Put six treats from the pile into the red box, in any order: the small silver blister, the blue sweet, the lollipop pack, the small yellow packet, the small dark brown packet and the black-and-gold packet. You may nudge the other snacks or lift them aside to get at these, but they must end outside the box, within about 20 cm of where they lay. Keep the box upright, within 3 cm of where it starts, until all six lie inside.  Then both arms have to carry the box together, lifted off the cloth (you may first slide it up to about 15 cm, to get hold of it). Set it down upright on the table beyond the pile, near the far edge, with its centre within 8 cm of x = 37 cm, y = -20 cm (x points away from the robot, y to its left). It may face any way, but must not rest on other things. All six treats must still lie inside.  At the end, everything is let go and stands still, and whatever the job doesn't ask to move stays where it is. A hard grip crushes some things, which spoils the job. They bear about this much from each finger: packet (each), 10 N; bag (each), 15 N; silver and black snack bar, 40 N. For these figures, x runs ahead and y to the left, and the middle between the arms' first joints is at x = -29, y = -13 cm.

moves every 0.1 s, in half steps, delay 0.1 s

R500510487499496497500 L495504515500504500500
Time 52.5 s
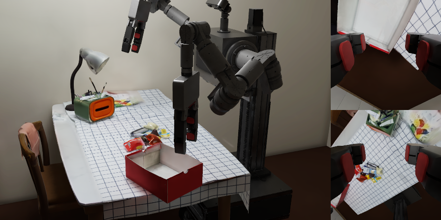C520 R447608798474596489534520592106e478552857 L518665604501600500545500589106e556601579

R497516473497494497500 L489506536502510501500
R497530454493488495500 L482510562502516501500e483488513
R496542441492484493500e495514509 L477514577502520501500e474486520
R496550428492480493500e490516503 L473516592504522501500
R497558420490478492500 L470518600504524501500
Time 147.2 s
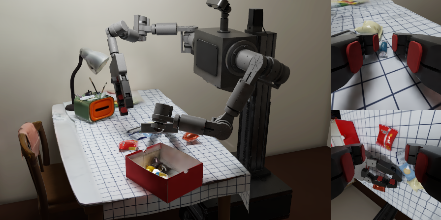C520 R447671721522581445470559575106e459595838 L491705733502542591600504496059e558660626

hold
hold
L500500500500500500508
L498500499500500500506
hold
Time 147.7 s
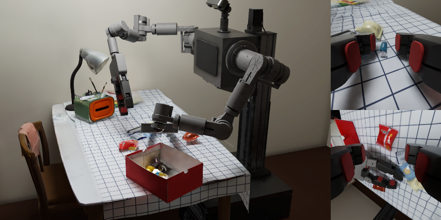C520 R447671721522581445470559575106e459595838 L491705733502542591600504496047e558660626

L500500500500500500505
L500500500500500500509
hold
hold
L500500500500500500508
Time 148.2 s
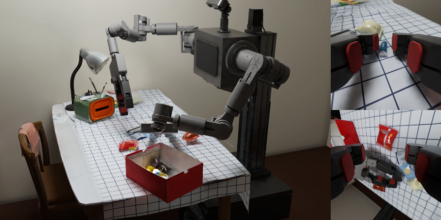C520 R447671721522581445470559575106e459595838 L491705733502542591600504496058e558660626

hold
hold
L500500500500500500506
L500500500500500500509
hold
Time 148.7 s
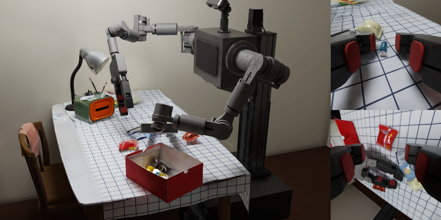C520 R447671721522581445470559575106e459595838 L491705733502542591600504496052e558660626

hold
L500500500500500500512
hold
hold
L500500500500500500509
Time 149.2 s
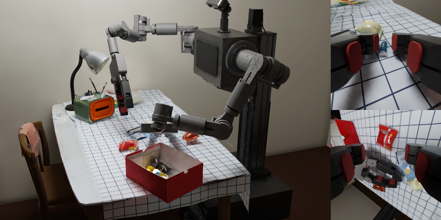C520 R447671721522581445470559575106e459595838 L491705733502542591600504496057e558660626

L500500500500500500505
hold
L500500500500500500505
L500500500500500500509
hold
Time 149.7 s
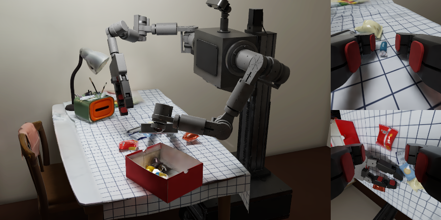C520 R447671721522581445470559575106e459595838 L491705733502542591600504496055e558660626

hold
L500500500500500500507
L500500500500500500505
hold
L500500500500500500505
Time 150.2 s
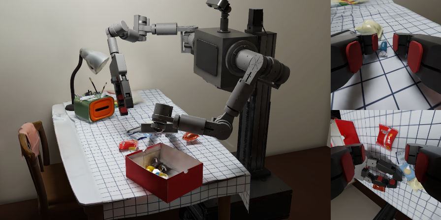C520 R447671721522581445470559575106e459595838 L491705733502542591600504496046e558660626

L500500500500500500509
hold
hold
L500500500500500500507
L500500500500500500506
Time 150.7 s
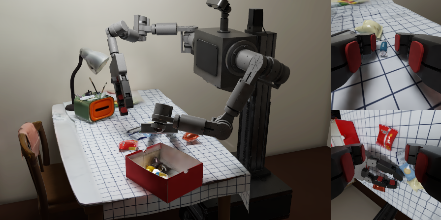C520 R447671721522581445470559575106e459595838 L491705733502542591600504496059e558660626

hold
hold
L500500500500500500510
hold
hold
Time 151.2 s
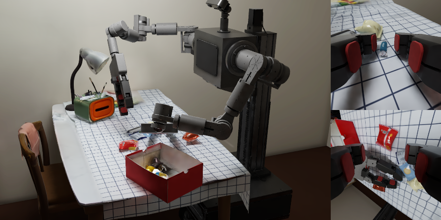C520 R447671721522581445470559575106e459595838 L491705733502542591600504496041e558660626

L500500500500500500512
hold
hold
L500500500500500500509
L500500500500500500505
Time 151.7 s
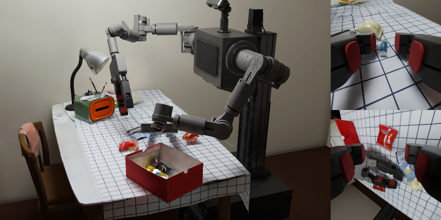C520 R447671721522581445470559575106e459595838 L491705733502542591600504496059e558660626

hold
L500500500500500500506
L500500500500500500509
hold
hold
